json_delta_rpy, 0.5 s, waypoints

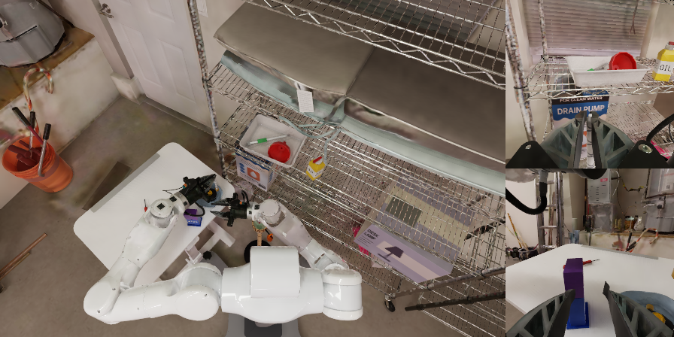R 361 227 110, 12 98 -15, 99 -12 -3, 35. L 447 216 236, 72 -66 -23, -67 -74 5, 9. Camera -100 42 1297, 49 1 -87, 1 -100 -1

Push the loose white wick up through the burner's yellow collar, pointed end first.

{"right": {"position": {"x": 35.4, "y": -56.9, "z": 21.8}, "rotation": {"roll": 8.9, "pitch": -0.1, "yaw": -7.6}, "grip": 0.39}, "left": {"position": {"x": 9.0, "y": -18.8, "z": 4.7}, "rotation": {"roll": -0.5, "pitch": 0.4, "yaw": -3.1}, "grip": 0.00}}
